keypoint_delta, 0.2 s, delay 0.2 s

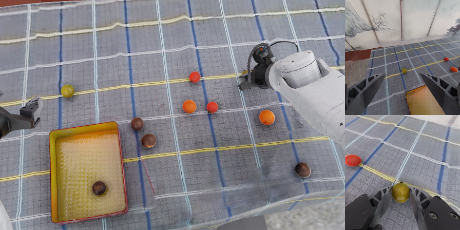R 221 884 510, -29 82 50, 87 0 50, 32. L -332 663 331, 11 59 80, 99 1 -14, 79. Camera 901, 0 92 40, 100 0 0

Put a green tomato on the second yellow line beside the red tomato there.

R474462498503499503496500498
